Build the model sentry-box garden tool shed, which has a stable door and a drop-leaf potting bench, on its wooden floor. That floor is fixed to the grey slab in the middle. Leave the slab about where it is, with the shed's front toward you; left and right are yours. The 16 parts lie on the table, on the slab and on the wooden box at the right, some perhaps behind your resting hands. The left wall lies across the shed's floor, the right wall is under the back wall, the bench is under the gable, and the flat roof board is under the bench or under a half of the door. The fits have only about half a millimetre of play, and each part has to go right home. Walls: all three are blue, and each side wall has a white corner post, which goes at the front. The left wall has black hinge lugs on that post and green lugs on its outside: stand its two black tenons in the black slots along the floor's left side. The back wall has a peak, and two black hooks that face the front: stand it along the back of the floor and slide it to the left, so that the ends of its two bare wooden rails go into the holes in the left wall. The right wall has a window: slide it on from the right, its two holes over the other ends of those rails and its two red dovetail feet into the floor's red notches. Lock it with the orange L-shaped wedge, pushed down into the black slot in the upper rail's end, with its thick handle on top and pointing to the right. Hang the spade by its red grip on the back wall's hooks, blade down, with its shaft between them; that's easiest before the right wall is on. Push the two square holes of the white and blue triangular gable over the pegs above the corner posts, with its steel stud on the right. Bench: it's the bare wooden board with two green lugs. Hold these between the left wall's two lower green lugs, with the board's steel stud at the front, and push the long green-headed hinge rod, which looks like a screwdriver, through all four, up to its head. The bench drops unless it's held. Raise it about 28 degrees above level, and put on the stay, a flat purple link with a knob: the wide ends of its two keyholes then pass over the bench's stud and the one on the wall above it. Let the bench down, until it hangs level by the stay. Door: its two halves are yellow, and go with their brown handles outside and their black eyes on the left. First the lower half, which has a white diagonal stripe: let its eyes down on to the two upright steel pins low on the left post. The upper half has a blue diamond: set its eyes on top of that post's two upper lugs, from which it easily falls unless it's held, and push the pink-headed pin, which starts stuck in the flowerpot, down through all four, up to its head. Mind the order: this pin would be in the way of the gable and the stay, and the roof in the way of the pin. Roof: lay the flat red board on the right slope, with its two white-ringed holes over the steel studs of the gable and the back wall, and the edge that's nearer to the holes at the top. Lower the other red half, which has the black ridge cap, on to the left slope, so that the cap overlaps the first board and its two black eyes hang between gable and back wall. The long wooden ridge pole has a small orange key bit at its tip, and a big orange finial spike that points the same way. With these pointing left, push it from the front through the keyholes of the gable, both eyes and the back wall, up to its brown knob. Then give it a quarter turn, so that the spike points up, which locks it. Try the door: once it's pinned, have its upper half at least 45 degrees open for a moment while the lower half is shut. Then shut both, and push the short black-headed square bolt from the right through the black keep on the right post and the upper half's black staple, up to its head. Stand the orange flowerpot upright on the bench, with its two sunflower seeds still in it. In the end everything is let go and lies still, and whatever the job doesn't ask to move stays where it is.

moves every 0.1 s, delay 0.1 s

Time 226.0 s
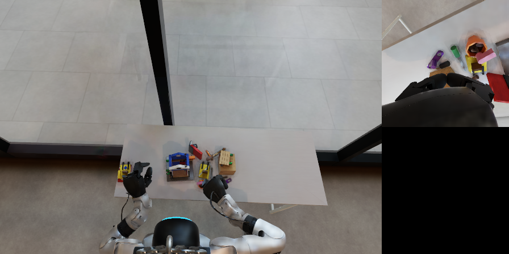C563 R531754306525588539413502549000e571709254 L460723317544529585466418546016e431732248

R502520511496513518500
R501521512496513518500
R501514508498509512500
R501512507498507510500
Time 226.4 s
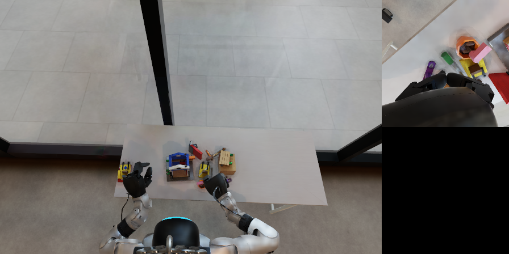C563 R531761310510594533423487562000e568716255 L460723317544529585466418546016e431732248

R500511507499506509500
R497513507498507509500
R498511506498506507500
R499509504499504505500
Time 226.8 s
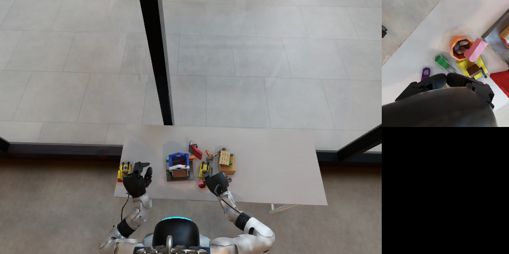C563 R530765313502595530430480569000e566720255 L460723317544529585466418546016e431732248

R500508503500502503500
R498507503500501503500
R498508502
R497507503500501502500
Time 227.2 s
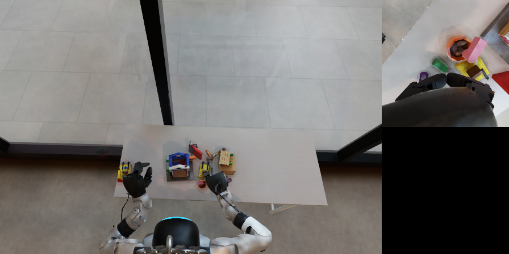C563 R530768314499596529433478571000e564722256 L460723317544529585466418546016e431732248

R498504502
R499501501
hold
hold
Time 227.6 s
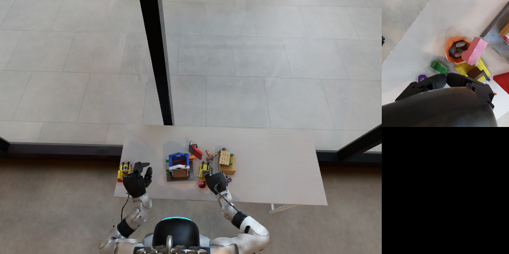C563 R529769315498596528434478572000e563723256 L460723317544529585466418546016e431732248

hold
R499502500
R499506500
R499509499
R499510499
R499508498499499500500
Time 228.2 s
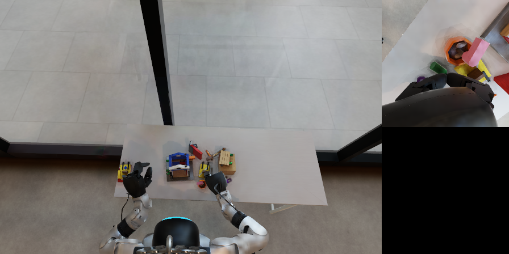C563 R529771315498596529435477572000e562724257 L460723317544529585466418546016e431732248

R499508498
R498505498
R499505498
R500500500500500500500
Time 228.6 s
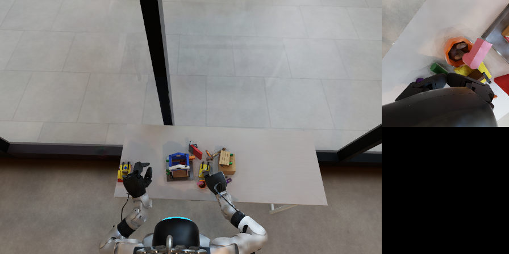C563 R529772316498595530434476571000e561725257 L460723317544529585466418546016e431732248

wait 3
R500501498
R501501497
R502501495
R502501493
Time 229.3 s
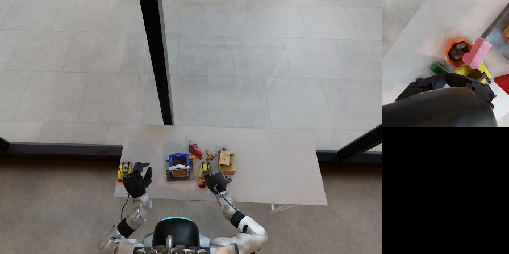C563 R529772315498595530435476572000e562725257 L460723317544529585466418546016e431732248

R503501492
R504501490
R504501491
R503501492
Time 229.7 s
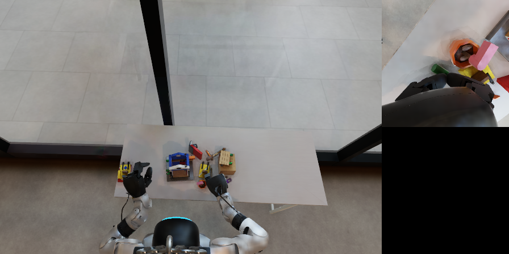C563 R530772313497595530435475572000e562724255 L460723317544529585466418546016e431732248

R501498495
R501496496
R501491498
R501487499
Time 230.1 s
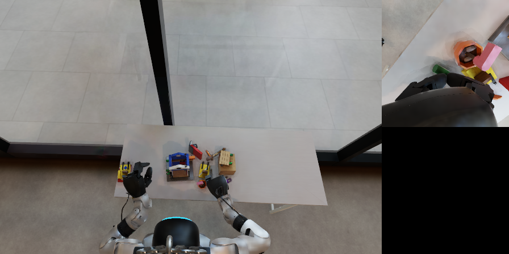C563 R531771311497596529435476572000e564723254 L460723317544529585466418546016e431732248

R500484500
R499482500
R499487500
R499493500
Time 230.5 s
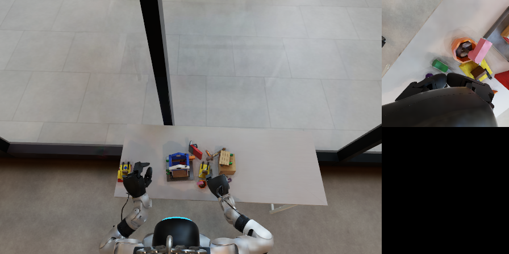C563 R531766311498596529435476572000e565721254 L460723317544529585466418546016e431732248

R500497500
R501498500
hold
hold
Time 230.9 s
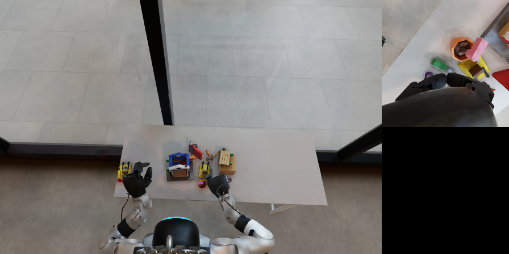C563 R531765311497596529435476572000e566720254 L460723317544529585466418546016e431732248

hold
hold
R504487513497504505540
R508474527494508510540
R510467534491511515540
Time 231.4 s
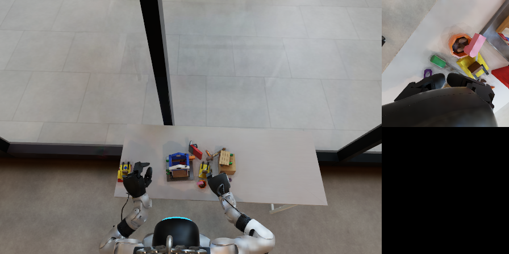C563 R532763314496596529437476573010e566719254 L460723317544529585466418546016e431732248

R511469533491512516540
R514474530490513516540
R514475529490513517540
R514477527490513517540
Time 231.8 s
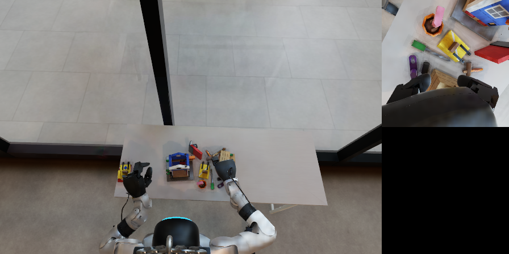C563 R535753325483596520452474584047e566715260 L460723317544529585466418546016e431732248

R514479526491514517534
R513482523491514517524
R513484521491514518516
R514487519491513518511
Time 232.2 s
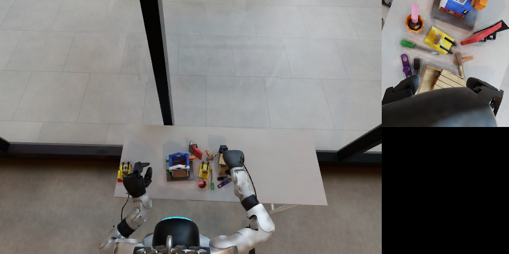C563 R540746333468594513470477593076e565714264 L460723317544529585466418546016e431732248

R513490517492513518508
R513493514492513517506
R513495513492513517505
R512499510492513518505
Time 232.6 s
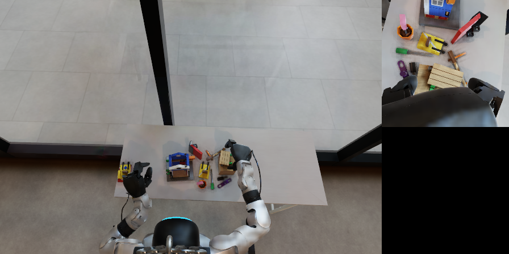C563 R545744337453588509489484598081e563714268 L460723317544529585466418546016e431732248

R511502509492513518500
R509506505492512517500
R508506504494511515500
R506505502495509512500
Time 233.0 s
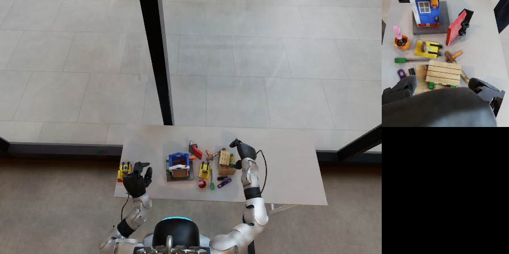C563 R549747339439579508506494600082e561715270 L460723317544529585466418546016e431732248

R502505502497506509500
R499506501498504506500
R498506501499503505500
R498505501500502504500
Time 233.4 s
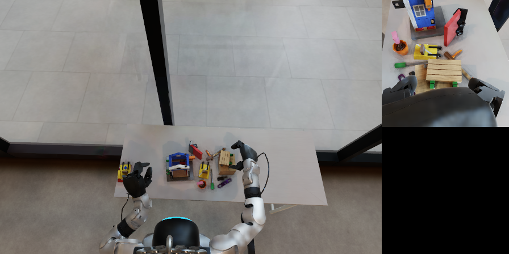C563 R551750339433574509513499599082e560716270 L460723317544529585466418546016e431732248

R498505501500503505500
R497503501500502504500
R497500502500501503500
R498499502
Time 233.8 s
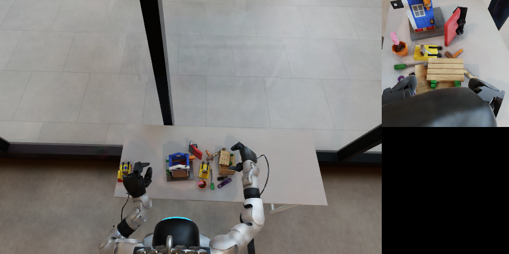C563 R550752338431572510515501599082e559717270 L460723317544529585466418546016e431732248

R498498502
R497497503
R497497503
R497498502
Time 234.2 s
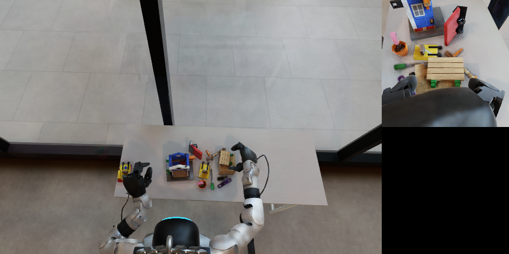C563 R551752338431571510516501599082e559717270 L460723317544529585466418546016e431732248

R498498502
R498498502
R499498501
hold
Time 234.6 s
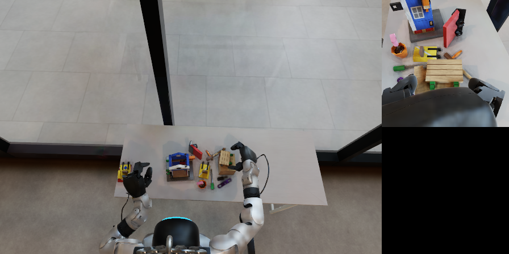C563 R550752339430571511516501599082e559717271 L460723317544529585466418546016e431732248

hold
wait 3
R498502500
R496504501
R495505501501500500500
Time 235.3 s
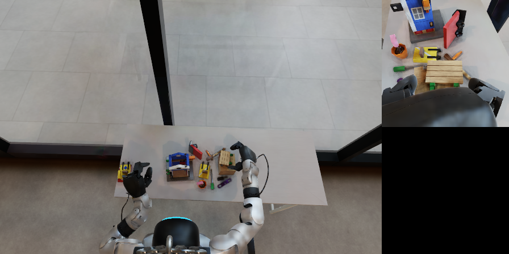C563 R550752339430570511516501599082e559717271 L460723317544529585466418546017e431732248

R494507501
R494507501
R494507500501499500500
R495507500
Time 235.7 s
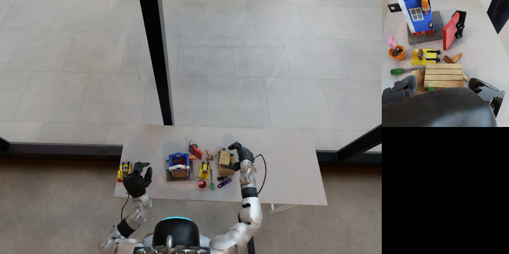C563 R547753340429570511515500599082e558718271 L460723317544529585466418546017e431732248

R496508500
R497508500
R499508500
R500507500
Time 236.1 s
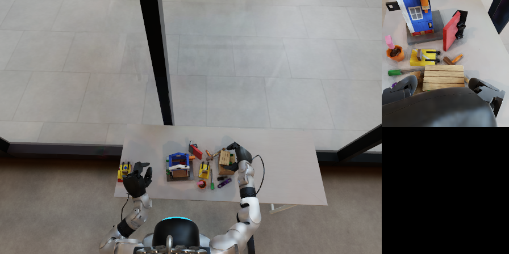C563 R546755340429569512515499599082e557719271 L460723317544529585466418546017e431732248

R500506500
R500504499
R500500500500500500500
hold
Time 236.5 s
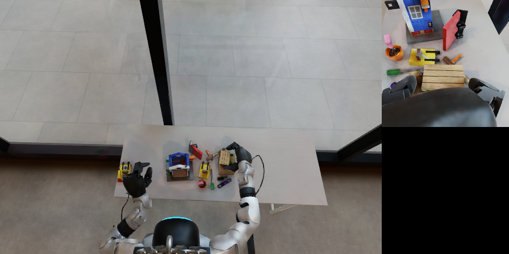C563 R546755340429569512515498599083e556719272 L460723317544529585466418546017e431732248

hold
hold
R500501500500500500460
R500501500500500500460
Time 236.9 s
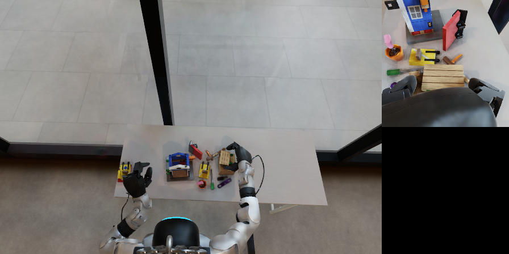C563 R546755340429569512515498599080e556719272 L460723317544529585466418546017e431732248

R500501500500500500460
R500501500500500500460
R500501500500500500460
R500501499500500500460
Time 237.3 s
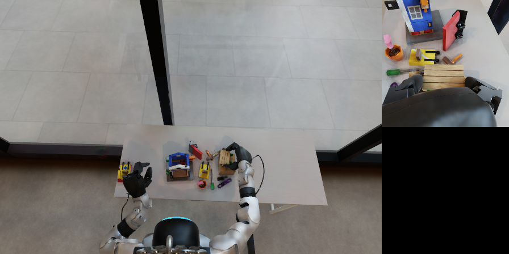C563 R546755340429569512515498599067e556719272 L460723317544529585466418546017e431732248

hold
hold
hold
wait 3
R500497500
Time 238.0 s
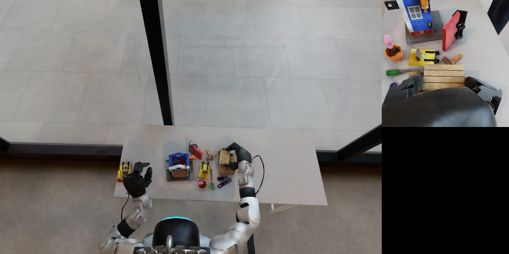C563 R546755340429569512515498599067e556719271 L460723317544529585466418546017e431732248

R500492500
R500483500
R500474501
R500479502
